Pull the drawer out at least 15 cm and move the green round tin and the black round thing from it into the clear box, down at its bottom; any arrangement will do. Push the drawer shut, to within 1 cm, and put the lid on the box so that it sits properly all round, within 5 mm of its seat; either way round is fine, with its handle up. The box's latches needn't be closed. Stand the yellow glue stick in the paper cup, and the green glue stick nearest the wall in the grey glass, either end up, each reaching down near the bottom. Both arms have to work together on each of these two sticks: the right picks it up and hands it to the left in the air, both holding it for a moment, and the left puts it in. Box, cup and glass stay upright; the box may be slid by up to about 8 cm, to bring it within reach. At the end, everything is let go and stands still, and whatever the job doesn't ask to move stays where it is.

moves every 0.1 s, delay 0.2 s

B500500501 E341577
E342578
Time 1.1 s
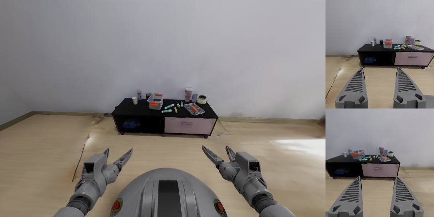C532 R572614325500534594600500500119e551566163 L442617323498538592600501502119e440561161 E492537

E387536
E460504
E494502
hold
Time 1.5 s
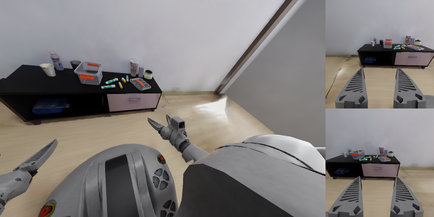C541 R523607350458534584589500545119e576559196 L407610290457538582589501546119e478554144 E469547

B505502503
B509504505
B514506507
B518508508
B520509508
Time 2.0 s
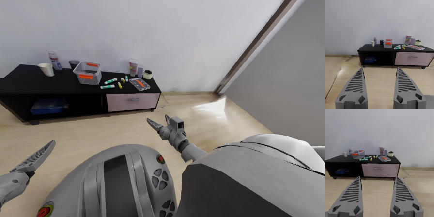C541 R521607351457534583589500546119e576559197 L406610289456538581588501548119e478554144 E469547

B520509508
B520509509
B520509509
B520509509
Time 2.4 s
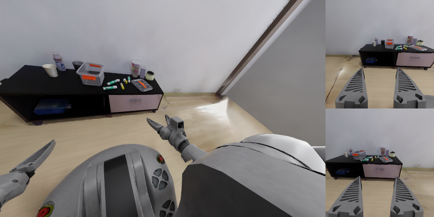C541 R521607346458534584589500545119e575559192 L405610285457538581588501547119e476554140 E469547

B521510508
B521510508
B521510508
B521510508
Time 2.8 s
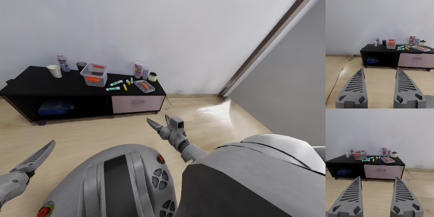C541 R522607348457534583589500546119e578559194 L407610286456538581588501548119e480554141 E469547

B521510508
B520509509
B520509509
B520509509
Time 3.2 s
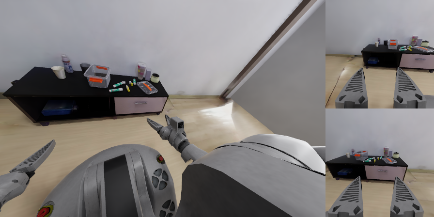C541 R522605345457534584589500546119e577557191 L407608284456538581588501547119e479552139 E469547

B520510509
B521510508
B521510508
B521510508
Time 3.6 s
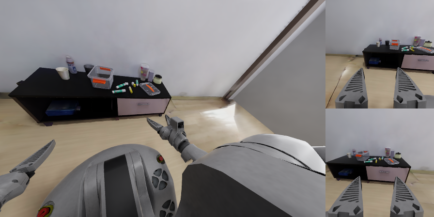C541 R521605347457534584589500546119e576557193 L406608286456538581588501547119e478552141 E469547

B521509508
B521509509
B521509509
B521509509
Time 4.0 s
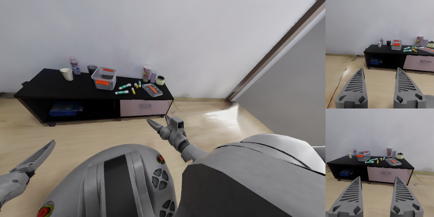C541 R522606348456534583589500547119e578558195 L407609286455538581588501548119e481553141 E469547

B520510508
B520510508
B520510508
B521510508
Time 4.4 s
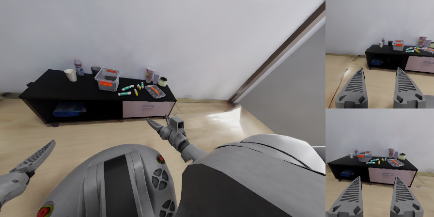C541 R520609348457534583589500546119e576561195 L405612287456538581588501548119e478556142 E469547

B521509509
B521509509
B521509509
B521509508
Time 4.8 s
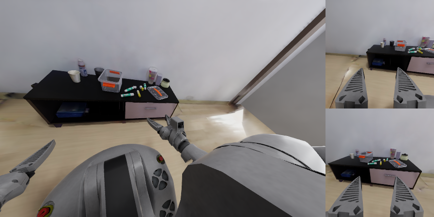C541 R521606346456534583589500546119e577558192 L406610284455538581588501548119e480553139 E469547

B521510508
B520510508
B520510508
B520509509
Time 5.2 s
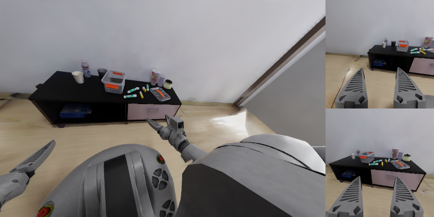C542 R522608347457534584589500545119e576560193 L406612286456538581588501547119e478555141 E469547

B521509509
B521509509
B521509508
B521509508
